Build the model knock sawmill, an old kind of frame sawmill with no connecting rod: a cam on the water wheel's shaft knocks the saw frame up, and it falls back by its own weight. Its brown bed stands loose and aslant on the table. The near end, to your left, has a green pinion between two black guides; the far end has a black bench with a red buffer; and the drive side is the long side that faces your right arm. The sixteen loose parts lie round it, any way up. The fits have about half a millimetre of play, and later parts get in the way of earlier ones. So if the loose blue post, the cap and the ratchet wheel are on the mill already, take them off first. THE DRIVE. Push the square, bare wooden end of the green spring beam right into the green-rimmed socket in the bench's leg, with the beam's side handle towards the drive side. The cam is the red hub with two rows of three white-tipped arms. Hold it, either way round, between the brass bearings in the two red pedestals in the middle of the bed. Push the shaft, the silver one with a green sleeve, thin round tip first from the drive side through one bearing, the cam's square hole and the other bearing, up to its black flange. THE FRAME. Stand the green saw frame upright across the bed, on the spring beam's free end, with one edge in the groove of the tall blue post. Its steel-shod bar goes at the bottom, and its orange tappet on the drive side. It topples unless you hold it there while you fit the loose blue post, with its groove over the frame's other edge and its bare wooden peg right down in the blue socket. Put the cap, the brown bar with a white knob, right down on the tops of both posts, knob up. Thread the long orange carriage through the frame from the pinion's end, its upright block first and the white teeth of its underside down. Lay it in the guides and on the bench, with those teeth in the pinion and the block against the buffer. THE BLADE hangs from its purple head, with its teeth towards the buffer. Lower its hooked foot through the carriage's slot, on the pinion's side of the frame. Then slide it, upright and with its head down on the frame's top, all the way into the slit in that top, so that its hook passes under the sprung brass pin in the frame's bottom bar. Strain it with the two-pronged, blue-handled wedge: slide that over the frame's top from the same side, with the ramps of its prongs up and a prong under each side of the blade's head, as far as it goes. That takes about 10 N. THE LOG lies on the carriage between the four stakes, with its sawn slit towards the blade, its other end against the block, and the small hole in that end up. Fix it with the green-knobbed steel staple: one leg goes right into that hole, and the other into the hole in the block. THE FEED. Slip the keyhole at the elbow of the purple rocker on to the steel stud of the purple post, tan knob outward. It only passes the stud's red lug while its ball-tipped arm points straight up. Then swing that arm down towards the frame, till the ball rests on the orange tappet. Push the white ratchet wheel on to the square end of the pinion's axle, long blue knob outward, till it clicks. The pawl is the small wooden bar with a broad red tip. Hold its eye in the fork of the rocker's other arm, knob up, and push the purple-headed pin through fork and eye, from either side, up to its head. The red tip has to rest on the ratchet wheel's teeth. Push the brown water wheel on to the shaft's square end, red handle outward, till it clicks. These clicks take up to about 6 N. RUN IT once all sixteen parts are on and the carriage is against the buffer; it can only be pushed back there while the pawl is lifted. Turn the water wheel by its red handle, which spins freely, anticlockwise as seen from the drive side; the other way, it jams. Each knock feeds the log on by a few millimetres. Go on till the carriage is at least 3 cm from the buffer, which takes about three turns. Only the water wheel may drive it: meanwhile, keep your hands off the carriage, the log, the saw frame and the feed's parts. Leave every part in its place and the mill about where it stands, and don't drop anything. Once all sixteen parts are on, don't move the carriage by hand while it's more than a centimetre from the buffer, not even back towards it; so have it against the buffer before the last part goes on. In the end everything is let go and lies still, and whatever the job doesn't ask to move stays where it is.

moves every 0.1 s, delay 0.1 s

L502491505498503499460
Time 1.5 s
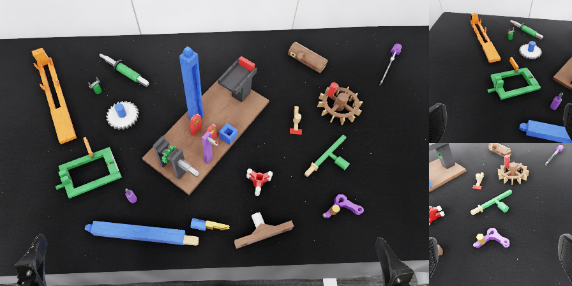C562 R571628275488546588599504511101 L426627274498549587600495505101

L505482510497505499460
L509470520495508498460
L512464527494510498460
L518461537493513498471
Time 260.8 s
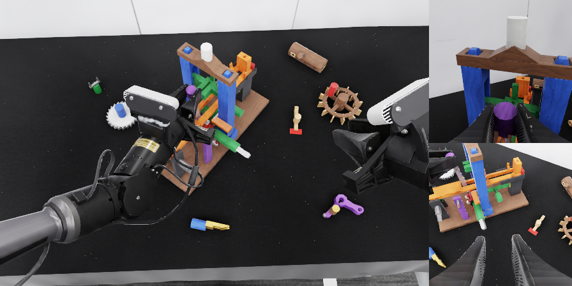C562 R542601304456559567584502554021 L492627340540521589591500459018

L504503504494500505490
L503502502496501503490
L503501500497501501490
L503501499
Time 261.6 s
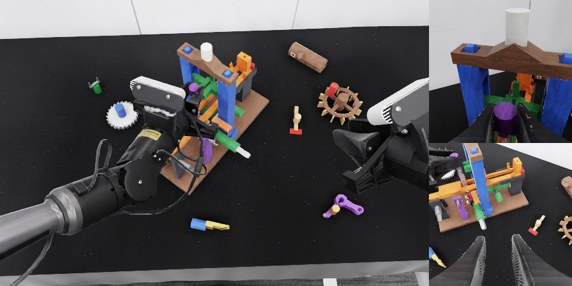C562 R542601304456559567584502554021 L492628341539527588591501459018

hold
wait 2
L501499502
L502499503
L503500504
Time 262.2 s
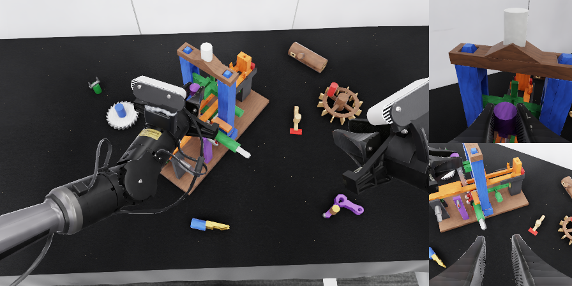C562 R542601304456559567584502554021 L493628341540527588591501459018

L503501504
L502504503
L501505502
L500506501
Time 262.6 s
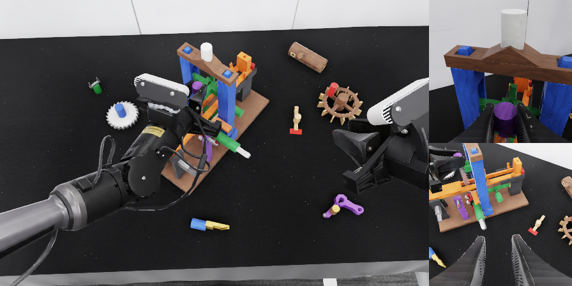C562 R542601304456559567584502554021 L494629342540528587591501458018

L500505500
L499504500
L499503500
L498503500
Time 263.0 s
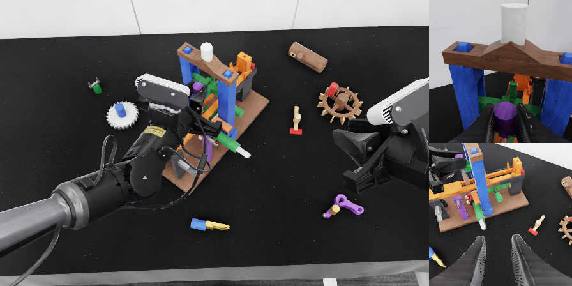C562 R542601304456559567584502554021 L494629343540528587591501458018

L498503500
L498503500
L499503500
L499503500
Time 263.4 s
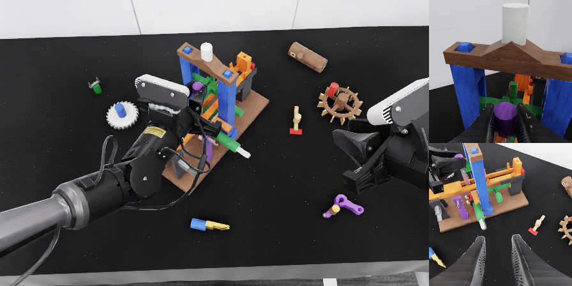C562 R542601304456559567584502554021 L493629343540527588591501459018

L499503500
L500502499
L500502499
L500502500
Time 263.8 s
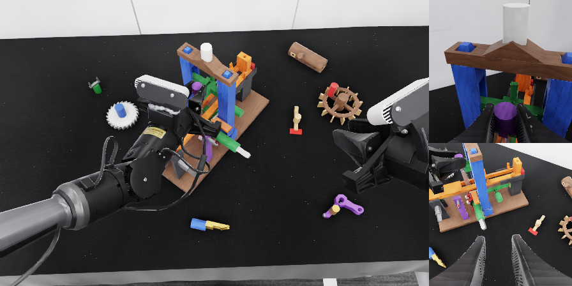C562 R542601304456559567584502554021 L493629343540527588591501459018

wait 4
L502502501
L504501503
L506501504
L507499505499500500490
L507499506
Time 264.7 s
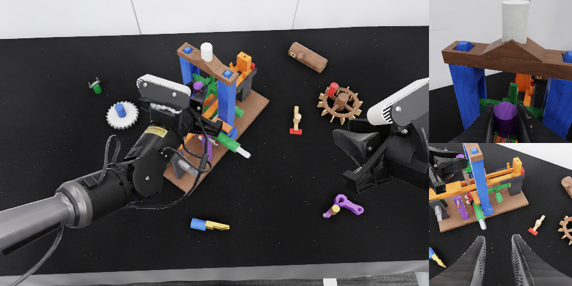C562 R542601304456559567584502554021 L494630344539527588591501459018

L508499506
L508499506
L508499506
L508499506
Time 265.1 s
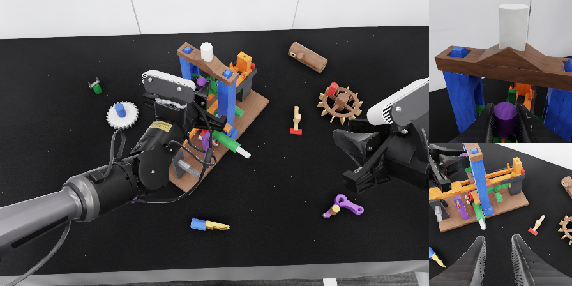C562 R542601304456559567584502554021 L496629346538527588591502460018

L508499506
L508499505
L508499505
L508499505
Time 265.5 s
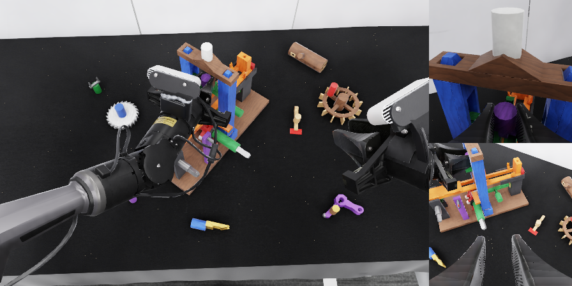C562 R542601304456559567584502554021 L497629348538527588591502460018

L507499504
L505499502
L504499501
L504499500
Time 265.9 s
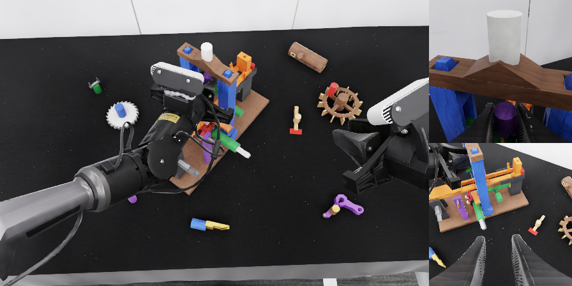C562 R542601304456559567584502554021 L498629349538527588591502460018

L504499500
L503499500
L503499500
L500500500500500500490
